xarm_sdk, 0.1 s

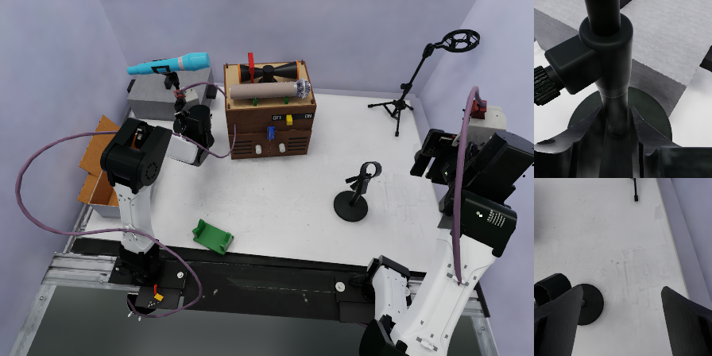R 214 -365 345, 92 -15 -37, -15 -99 1, 67. L 504 293 117, 83 55 -10, 55 -83 3, 17. Camera -188 -13 849, 53 2 -85, 7 -100 2
right.set_servo_cartesian([213.8, -365.2, 344.6, 178.0, -68.0, -6.9])
right.set_gripper_position(663)
left.set_servo_cartesian([504.2, 292.6, 116.9, 165.4, -83.9, 48.2])
left.set_gripper_position(167)

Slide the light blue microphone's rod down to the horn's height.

right.set_servo_cartesian([214.1, -365.3, 344.9, 178.0, -68.1, -6.9])
right.set_gripper_position(666)
left.set_servo_cartesian([495.1, 303.1, 68.0, 189.8, -80.9, 26.5])
left.set_gripper_position(0)
